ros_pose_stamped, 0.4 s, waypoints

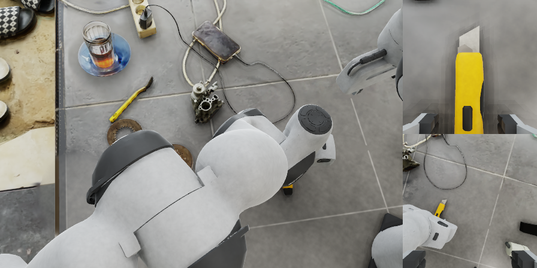R 325 -308 324, 0 0 -100, 22 -97 0, 78. L 278 -175 18, 1 0 -100, -21 -98 0, 54. Camera 4 106 994, 38 -7 -92, -19 -98 0
right_pose: {position: {x: 0.3252, y: -0.3076, z: 0.3236}, orientation: {x: 0.994, y: 0.113, z: 0.002, w: 0.001}}
right_gripper: {position: 0.0780}
left_pose: {position: {x: 0.2781, y: -0.1746, z: 0.0176}, orientation: {x: 0.995, y: -0.103, z: 0.003, w: 0.000}}
left_gripper: {position: 0.0537}

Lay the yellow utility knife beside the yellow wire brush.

right_pose: {position: {x: 0.3250, y: -0.3078, z: 0.3235}, orientation: {x: 0.994, y: 0.113, z: 0.002, w: 0.001}}
left_pose: {position: {x: 0.2779, y: -0.1742, z: 0.0178}, orientation: {x: 0.995, y: -0.103, z: 0.003, w: 0.000}}
left_gripper: {position: 0.0114}
